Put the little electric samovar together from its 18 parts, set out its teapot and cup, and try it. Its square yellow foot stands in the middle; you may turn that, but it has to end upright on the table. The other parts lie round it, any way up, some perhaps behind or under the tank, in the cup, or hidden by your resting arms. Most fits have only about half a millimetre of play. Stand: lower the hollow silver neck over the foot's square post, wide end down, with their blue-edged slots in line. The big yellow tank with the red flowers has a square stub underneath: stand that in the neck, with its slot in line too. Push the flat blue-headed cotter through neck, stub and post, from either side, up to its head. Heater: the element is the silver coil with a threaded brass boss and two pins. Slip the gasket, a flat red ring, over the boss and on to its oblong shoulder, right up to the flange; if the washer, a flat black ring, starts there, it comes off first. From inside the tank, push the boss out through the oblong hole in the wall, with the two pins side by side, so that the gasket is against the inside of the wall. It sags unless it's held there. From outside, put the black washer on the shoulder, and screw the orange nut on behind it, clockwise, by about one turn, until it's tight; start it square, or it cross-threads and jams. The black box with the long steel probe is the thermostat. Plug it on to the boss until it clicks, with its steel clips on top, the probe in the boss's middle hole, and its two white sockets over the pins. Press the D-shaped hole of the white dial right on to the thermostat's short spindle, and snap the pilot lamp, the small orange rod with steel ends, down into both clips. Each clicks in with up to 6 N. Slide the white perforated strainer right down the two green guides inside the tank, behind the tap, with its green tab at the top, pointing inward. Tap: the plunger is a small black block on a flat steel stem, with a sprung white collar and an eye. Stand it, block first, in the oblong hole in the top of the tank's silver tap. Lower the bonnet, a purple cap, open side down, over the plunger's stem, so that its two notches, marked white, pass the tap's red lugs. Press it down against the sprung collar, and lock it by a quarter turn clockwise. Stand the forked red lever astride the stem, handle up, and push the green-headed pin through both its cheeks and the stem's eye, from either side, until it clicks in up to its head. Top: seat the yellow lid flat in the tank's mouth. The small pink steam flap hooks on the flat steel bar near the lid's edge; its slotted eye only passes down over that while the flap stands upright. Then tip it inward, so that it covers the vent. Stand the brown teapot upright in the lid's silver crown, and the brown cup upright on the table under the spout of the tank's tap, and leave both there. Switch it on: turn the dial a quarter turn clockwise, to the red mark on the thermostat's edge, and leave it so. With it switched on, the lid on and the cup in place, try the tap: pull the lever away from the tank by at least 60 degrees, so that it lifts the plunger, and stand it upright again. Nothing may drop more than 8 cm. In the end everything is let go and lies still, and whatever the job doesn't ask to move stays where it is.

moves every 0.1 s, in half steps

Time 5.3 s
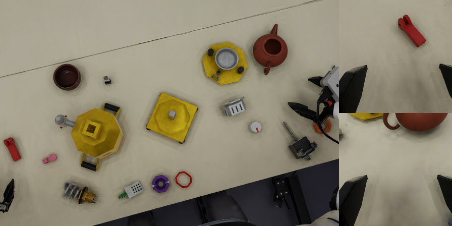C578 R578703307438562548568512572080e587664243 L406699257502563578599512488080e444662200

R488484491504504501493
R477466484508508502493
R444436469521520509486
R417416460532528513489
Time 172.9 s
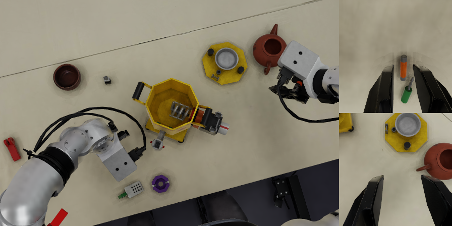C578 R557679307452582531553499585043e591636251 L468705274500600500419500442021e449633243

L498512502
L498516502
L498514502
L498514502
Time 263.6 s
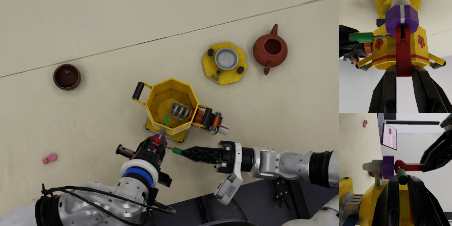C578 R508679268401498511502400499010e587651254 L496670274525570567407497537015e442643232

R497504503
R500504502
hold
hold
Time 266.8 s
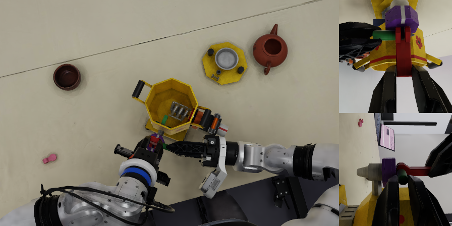C578 R500680271401497510503400499012e582655258 L495670274524570567407497536017e442643232

R493496503500500500508 L502498498498502498510
R495494503 L498500500500500502507
R499496506 L487506501501498506500
R499496504 L490506500
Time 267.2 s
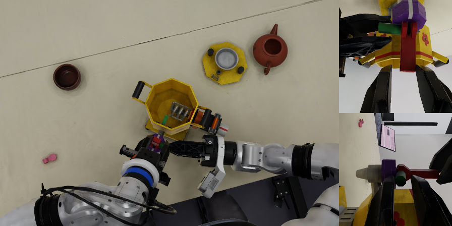C578 R499679271400497509503400499018e581656258 L497669274527570566408499538025e442643232

L492506500
R510500500 L493496494
R519500498 L492488490
R542494495503500497500 L488478479497496497500
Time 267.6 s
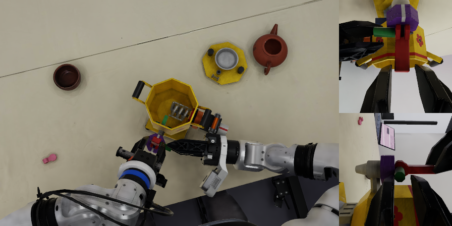C578 R501679272401497510503400498018e582655258 L495669273525570567407497537025e441642231

R559488491504498493500 L484472472494492492500
R583468494509498479500 L470482477484476482500
R595450497513496470500 L460494485476464472500
R600442511520494455511 L450508493469450464500
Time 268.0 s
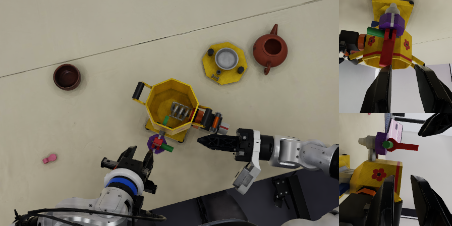C578 R518672274401511512487401489021e591639250 L488667269521575563403509521025e438636221

R600448521523492446511 L444510502468442462500e494492447
R595466540525496436518 L443516506470438462500e497496460
R594484556526498430513 L441516509471434465500
R582506572529500427519 L436516510474432471500
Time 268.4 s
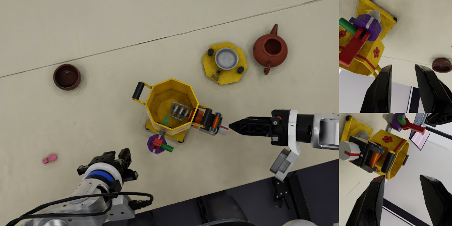C578 R533665281412545513453416471043e592626242 L477671268514583554406529480025e438635213

R577518585532502423514 L439520509472430471500
R562536598534504424519 L437526506471428475500
R551546608536504424513 L434532503470426477500
R537564617535506426508 L432536501472424479500
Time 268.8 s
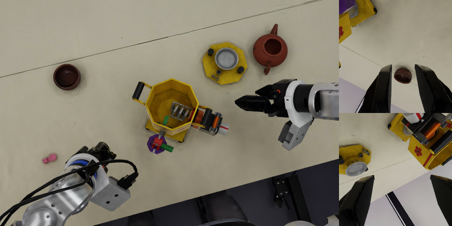C578 R539671297438575524425451456065e589629251 L467675269506590543429534439025e438635212

R525574623537506428500 L432538501471422481500
R510584617533506438500 L432540501473422486500
R503588613529508445500e428554572 L431540499472422489500
R502570591523510460500e439548552 L429540498473422494500
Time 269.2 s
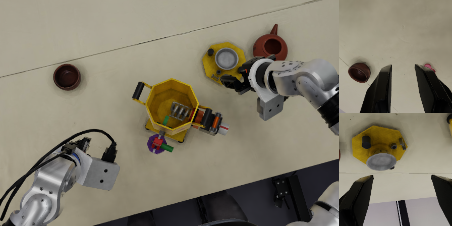C578 R536687314465586536415487449066e578637265 L456682269498596528467526409025e438639215

R506548571519510471500 L429542498474420496500
R514518544514508483500 L424544499476420499500
R517506524507506489500 L424544499477420501500
R517496514505504495500 L425546497476422505500e510510539
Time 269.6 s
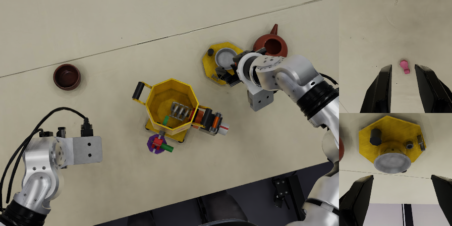C578 R536692320473587542413497450066e573641268 L447690269493599512507512401025e438645220

R514496511 L429548498478424507500e513508544
R510496509 L441544491480438506500
R510496509 L455538490485452505500
R506498508 L472516496493474505500
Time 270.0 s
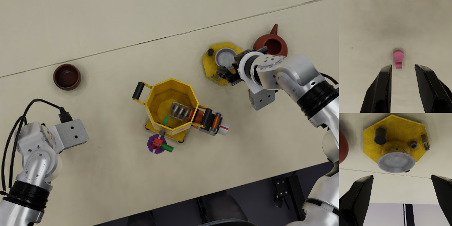C578 R537692320475587543413499451066e573641268 L438698269489599496543501410025e441647227

R505498505 L484502500499488504500
R503498503 L489496502
L493494505
L493494503
L495494503
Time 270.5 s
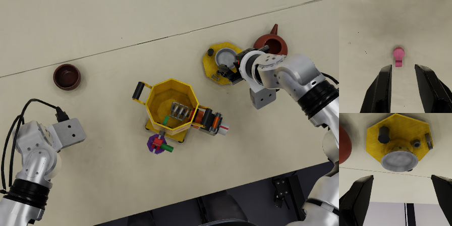C578 R538692321475586544412499452066e573640268 L436698268488599494548500412025e441647228

L495494503
L495496503
L497496503
hold
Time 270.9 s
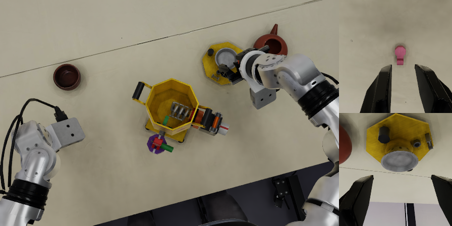C578 R538692321475586544412499452066e573640268 L436698269488599495548501412025e441647228

hold
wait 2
R497508505 L498510500
R495518511500502500500 L496520499500502500500
R494526517500504500500 L495532497
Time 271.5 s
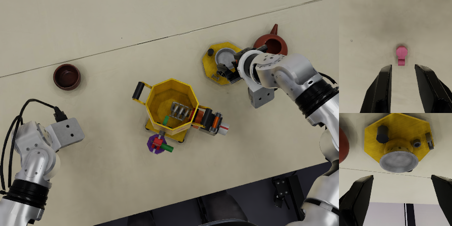C578 R537693322475586544413499451066e572641269 L435699269487599495548502412025e441647228

R494530517 L497536497
R499530514498506498500 L498532498500502500500e501500504
R502522509 L500520498e501492504
R503518507 L502520492
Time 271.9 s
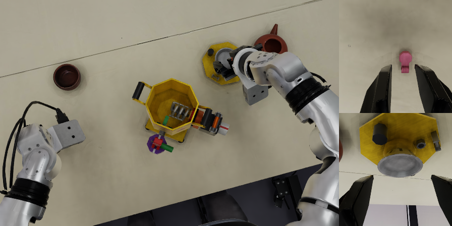C578 R535696325476586545411500454066e568643270 L434704269486599496546503412025e441648228

R501520504 L500522492
R499522506 L499522494
R499520504 L501522494
R501520504 L501522494
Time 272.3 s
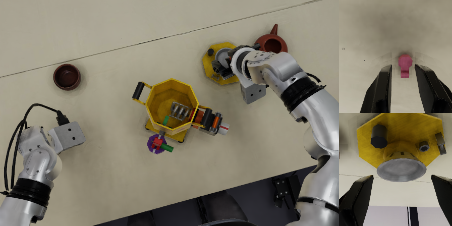C578 R535699326476586545411500454066e566644271 L434706269486599496547503412025e441649228

R499520504 L501520494
R502516502 L503516495
R502510500 L503510495
R502508498 L503508495
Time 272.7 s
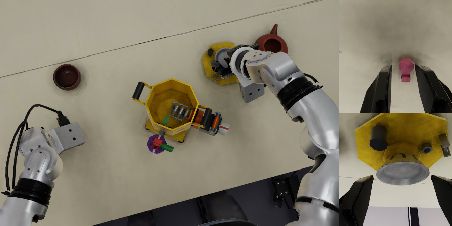C578 R535700327477586545411500454066e565645271 L434708269486599496547503412025e442650229

R502508498498500500460 L503508495497500497475
R500506498498500500460 L503506495497500497475
R501506496498500500460 L505506495496500499486
R501506496498500500460 L505506495498500500486
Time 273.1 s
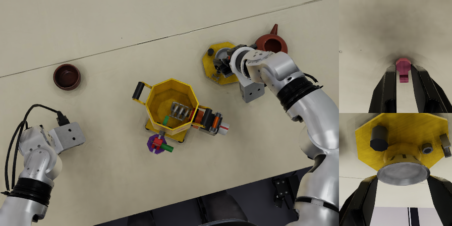C578 R535700327476586545411500454055e565645271 L433708269486599496547503412015e442650229

R501506496498500500460 L503506495498500500486
R501506496 L503506495
R501506496 L503506495
R501506496 L503506495
R501506496 L503506495
R501506496 L503506495
R501506496 L503506495
R501506496 L503506495
R501506496 L503506495
R501496496 L503496495
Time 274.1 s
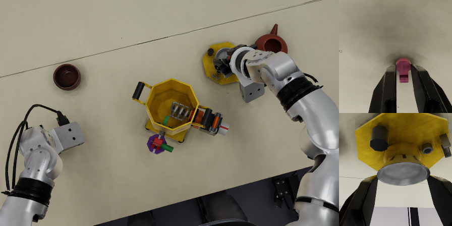C578 R535700327476586545411500454055e565645271 L433708269486599496547503412015e442650229

R501486496 L503488495
R497458493 L507470497499502494490
R495432493500502500490 L510452502504500491490
R476394486503508505490 L530440513514502474490
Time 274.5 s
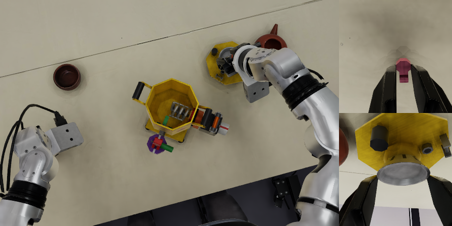C578 R536694326480588544410502456055e567642271 L434703268490599496547501412015e441647227

R463374475503514507490 L551436520522504458490
R446364457500518508490 L568432526529504443490
R436362446500522508490 L580430528532506433490
R427368434500526508490 L585426532534506430490e492478473
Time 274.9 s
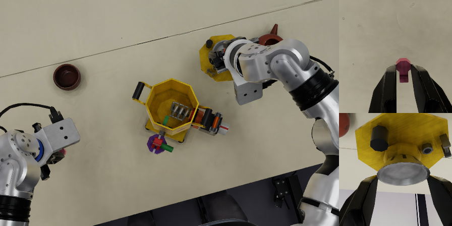C578 R529672320487586548405504468055e567634271 L445693270523597510546498411015e439643222

R424376427500532510490 L585424534537506428490e495484476
R415400413498538510490 L581424531537504428490
R411420404496542507490 L583422531537504426490
R414468402494546507490 L580416535539502429490
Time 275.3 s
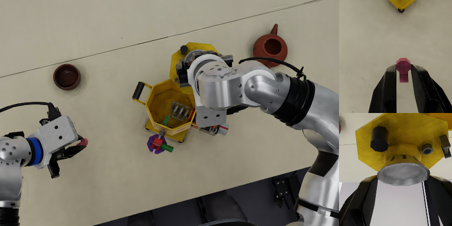C578 R513654306494585553401500488055e560626272 L459682274561575526543496410015e438643218

R424508409495550503490 L578414534539502429490
R448542433493540503490 L579412532539502427490
R471544458496532501490 L575410530539502427490
R491526484497520503490e475486492 L569412528538502431490
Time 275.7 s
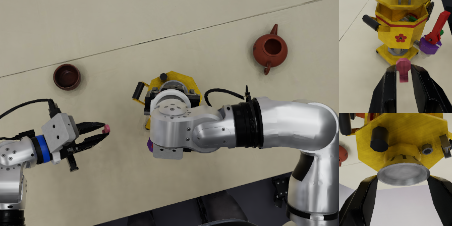C578 R504660294504586550400501507055e549620271 L471672279583542536541496409015e439648217

R495506495499510504490e488476489 L568414526537502435490
R500496500 L551428518530502447490
L536444512523500460490
R498494502 L517464506515500479490
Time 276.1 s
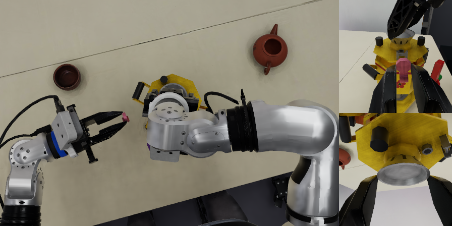C578 R503661293507587550401501511055e547617270 L481662282592507539540498408015e441656219

R498492502e499486494 L508476502509500490490
R498492502e499486494 L502484500505500497490
L502486500
L502488498
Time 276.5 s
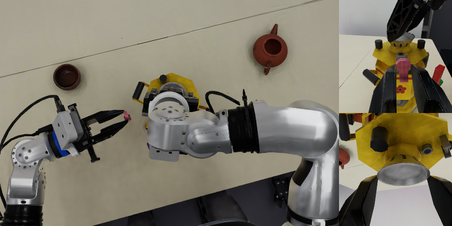C578 R503660293505586550401500511055e547616269 L482661283592503540540498408015e441657219

L502488498
L500490500
L500494500
hold
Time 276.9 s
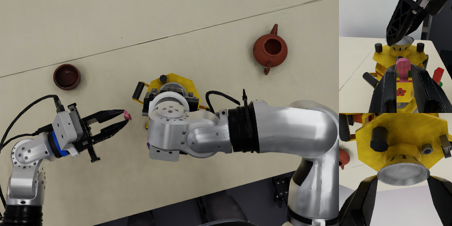C578 R503660293505587550401500512055e547616269 L482659283592502540540499408015e441657219

hold
hold
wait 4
R500506500502500500490
R500512498
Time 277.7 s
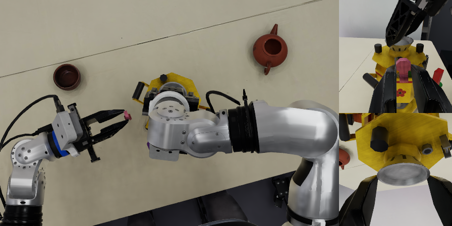C578 R503661294505586550401499512055e547615269 L482659283592502540540499408015e441657219

R501512496502500500490
R500514498e494484492
R498516500e492482490
R501518496
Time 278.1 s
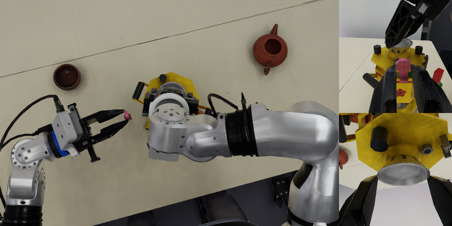C578 R503661294504585552401498512055e546613268 L482659283592502540540499408015e441657219

R503518497
R500508498
R501504496
R501504496
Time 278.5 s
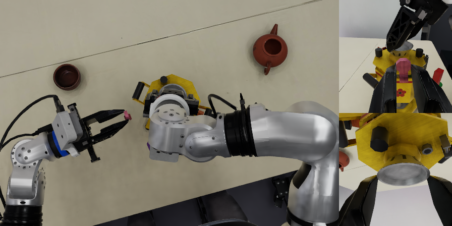C578 R503663293505586551401498513055e546613268 L482659283592502540540499408015e441657219

R501504496
hold
hold
hold
R500506500
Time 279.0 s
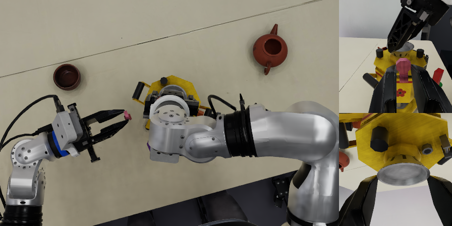C578 R503663293505586551401499512055e546613268 L482659283592502540540499408015e441657219

R500508500
R498508500
R498508500
R498508502e495488493
